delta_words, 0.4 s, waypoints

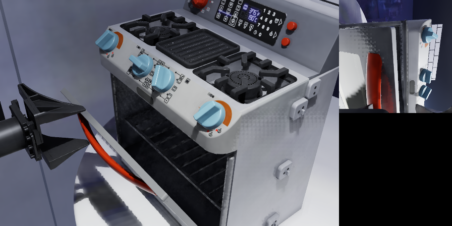R -156 409 524, 81 1 59, 4 -100 -4, 74. Camera 670, 0 58 81, 100 0 0

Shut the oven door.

R right 41 up 19 away 39 tipaway 3 ccw 1 tipright 12
